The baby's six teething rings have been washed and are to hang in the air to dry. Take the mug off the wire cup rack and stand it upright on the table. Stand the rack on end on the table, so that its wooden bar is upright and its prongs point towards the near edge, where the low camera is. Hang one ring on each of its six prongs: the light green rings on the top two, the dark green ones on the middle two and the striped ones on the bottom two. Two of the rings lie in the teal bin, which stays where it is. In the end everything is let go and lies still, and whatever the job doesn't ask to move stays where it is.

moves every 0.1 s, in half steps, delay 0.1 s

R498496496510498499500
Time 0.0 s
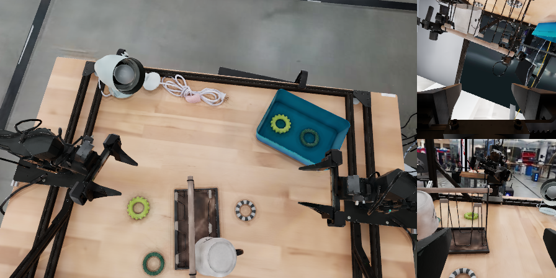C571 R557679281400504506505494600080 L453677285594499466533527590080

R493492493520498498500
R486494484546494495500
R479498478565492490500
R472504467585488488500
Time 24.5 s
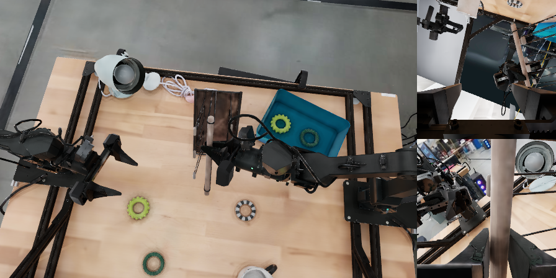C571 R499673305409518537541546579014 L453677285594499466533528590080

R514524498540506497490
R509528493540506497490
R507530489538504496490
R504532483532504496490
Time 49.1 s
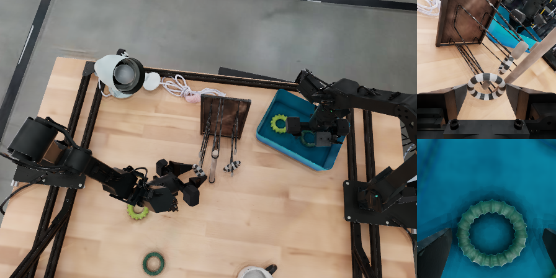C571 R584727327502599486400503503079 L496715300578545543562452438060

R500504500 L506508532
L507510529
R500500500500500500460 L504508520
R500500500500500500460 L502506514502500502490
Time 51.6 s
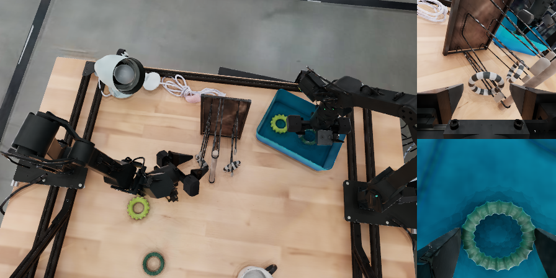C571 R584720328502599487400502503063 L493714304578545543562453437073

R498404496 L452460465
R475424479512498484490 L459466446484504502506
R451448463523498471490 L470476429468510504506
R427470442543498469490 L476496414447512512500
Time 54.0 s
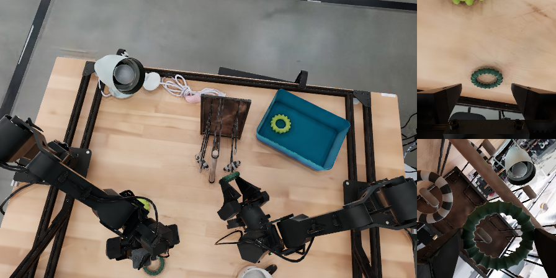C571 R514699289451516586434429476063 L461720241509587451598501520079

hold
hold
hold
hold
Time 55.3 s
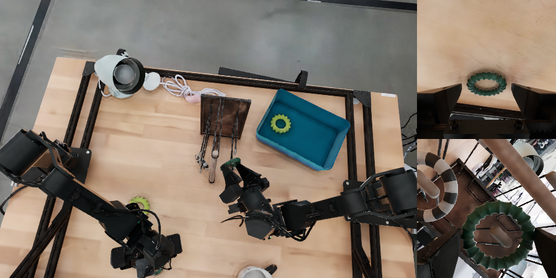C571 R516700300450516585434429475063 L463728235509587451598501520079

R504506532
R501504522 L500502502500498500460
R501502512 L500502502500498500460
R500502504 L500500500500500500460
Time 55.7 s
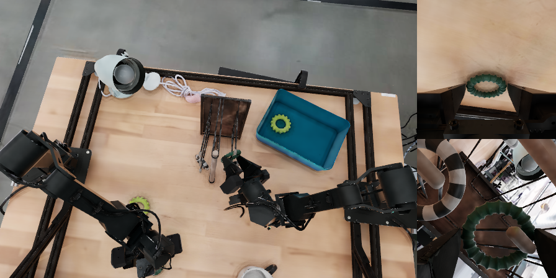C571 R517701305450516585434429475063 L463728235510587451598500520063

L500500500500500500460
R500502502500500500514 L500500500502500500460
R500500500500500500512 L502500500500500500460
R500498500500500500510
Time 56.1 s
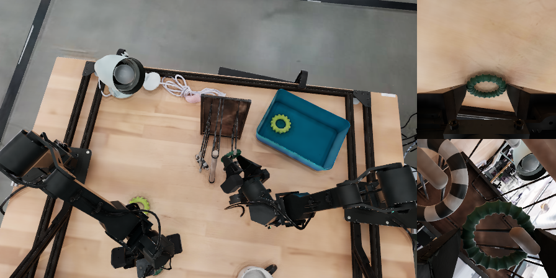C571 R517701305450516585434429475073 L463728235510587451598500520062

hold
hold
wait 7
R504500496 L500488500
R505500491 L498478500
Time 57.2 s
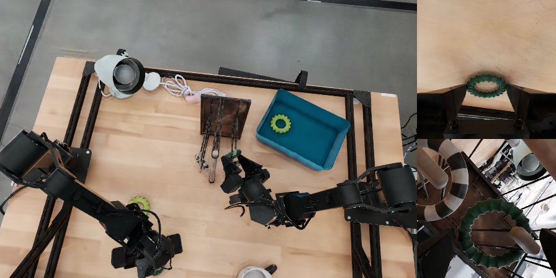C571 R517701305450516585434429475073 L463728235510587451598501520062

R512498479 L505460507503500494490
R520496467 L510446515504502485490
R526486451 L529450539513506460490
R531478440 L545464561523508439490
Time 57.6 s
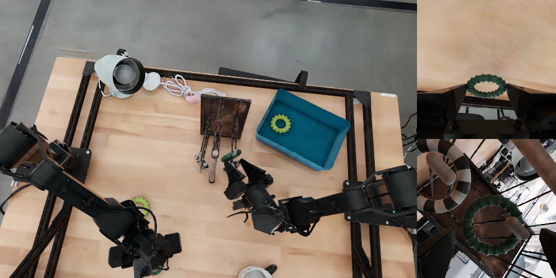C571 R520699299450516585434429475073 L465718237518586453598489517062

R521472473482504502507 L550468579532506432490
R510470515466508504507 L546460585536502431490
R521478560448518506500 L545456589541496435490
R534486581438524507500 L547454591543492437490
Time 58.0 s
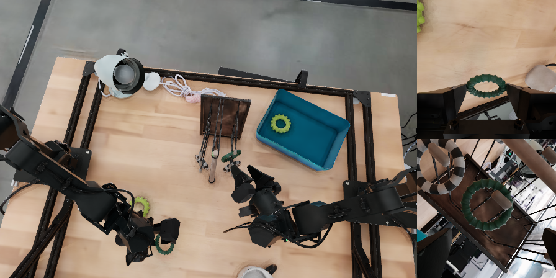C571 R524694299455532583435424494080 L474711253557577472581442504062

R559490578436536507500 L553454590545488438490
R576492562438542507500 L555456588548486442490
R577500551443544509500 L549456593550480448490
R571506554445548509500 L545452595552474450490
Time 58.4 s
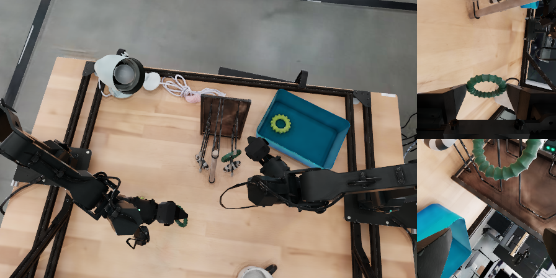C571 R539692314478567571449430550080 L486700273587549504548414482062

R563516555447548508500 L534462597546472462490
R557520556449548510500 L523466594537472473490
R547530557451550510500 L523484572519484488490
R541534556451552510500 L526498551507494495490
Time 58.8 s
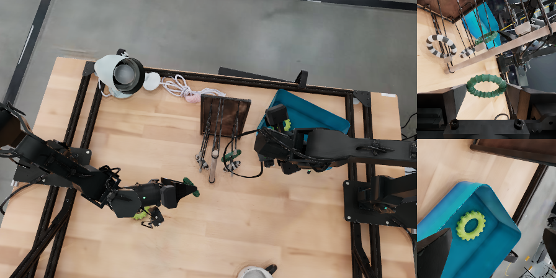C571 R549696324493586551473449582080 L491694288592530525537413469062

R538534552453554514500 L520504530
R538528548455554515500 L512502517
R539524542455556515500 L505500507
R541520540457556515500 L502500504
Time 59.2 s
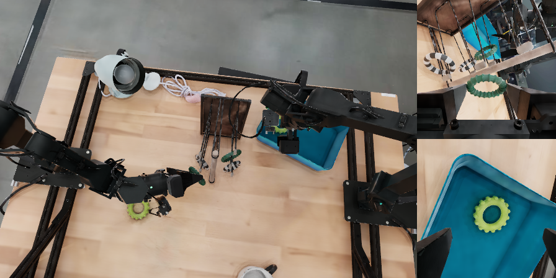C571 R557702334499597523513478597080 L494695292592530524537413469062

R534524532463550514500
R529530525467544514500
R518548516479528511500
R509562511489516505500
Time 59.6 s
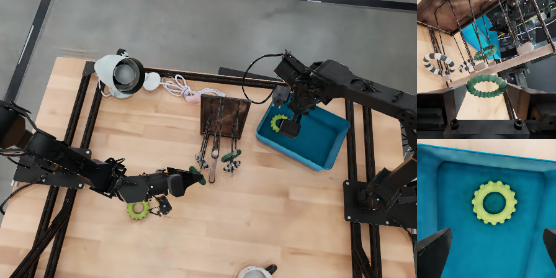C571 R563709340493600502545501589080 L494695292592530524537412469062

R502564504496506500500
R500556502
R500538500
R498522500
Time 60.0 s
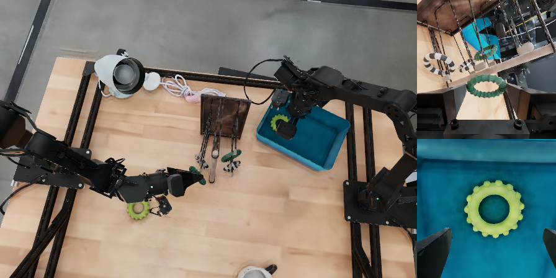C571 R564719340494600501546502589080 L494695292592530524537412469062

R500512500
R500504500
hold
hold
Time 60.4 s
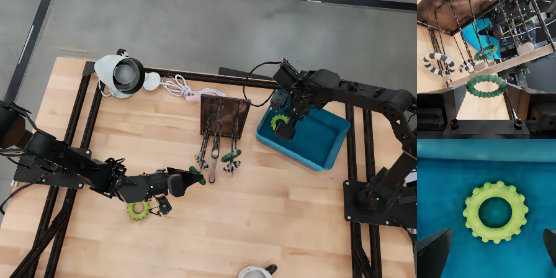C571 R564720340494600501546502589080 L494695292592530524537412469062

R494510503 L501502506498502502490
R489518507 L502502514496506502490
R487526508 L505504524
R487528508 L505502530
R492526503 L508498531
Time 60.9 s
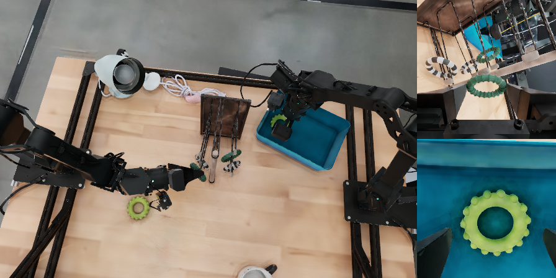C571 R562724341494600501546502589080 L495695296592532522538412470062

R498524500 L508502531
R500516500 L508504533
R500512500 L508506533
R502506500 L506506532
